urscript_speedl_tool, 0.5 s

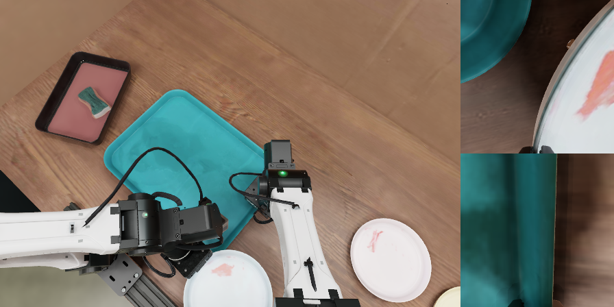R 77 743 153, -12 99 7, 76 14 -64, 11. L -68 676 12, 27 92 -27, 70 -38 -61, 4. Camera 761, 0 93 36, 100 0 0

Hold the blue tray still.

speedl(in_tool([0.000, 0.000, 0.000, 0.00, 0.00, 0.00]), a=5) # right
rq_move(255) # right
speedl(in_tool([-0.002, 0.019, 0.016, 0.00, -0.02, 0.06]), a=5) # left
rq_move(255) # left
